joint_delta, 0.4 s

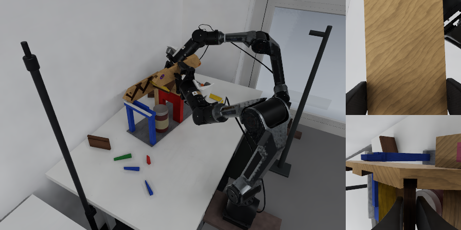R joints 17 114 -103 48 50 12, 471 -23 231, 39 70 -60, -10 -62 -78, 10. L joints -29 83 -39 14 -54 80, 356 59 321, 76 -61 23, 22 -10 -97, 67. Camera -27 787 775, 38 -68 -63, -87 -49 0

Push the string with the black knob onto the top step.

R500500500500500500490 L524557524486498500459
